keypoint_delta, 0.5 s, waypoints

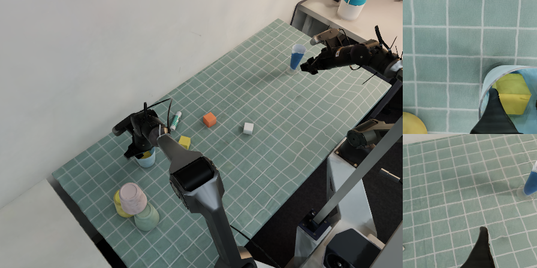R 375 771 779, -35 76 55, 85 0 53, 60. L -187 915 520, -17 97 15, 70 1 72, 40. Camera 985, 0 84 54, 100 0 0

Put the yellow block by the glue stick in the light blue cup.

R500500500496500498504500502 L551436515496496518494501486
